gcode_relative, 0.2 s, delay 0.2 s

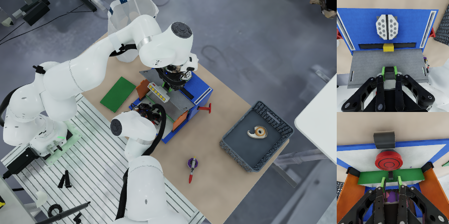R 467 18 58, 59 -2 -81, 2 100 0, 35. L 546 13 258, -18 1 -98, -2 -100 0, 27. Camera 255 -259 1183, 21 20 -96, 68 -73 0

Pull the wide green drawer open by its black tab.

T1 G91 G1 X-18.4 Y2.3 Z1.5 A-0.2 B-0.8 C-3.9 S74.5
T2 G91 G1 X0.0 Y0.0 Z0.0 A0.0 B0.0 C0.0 S0.4
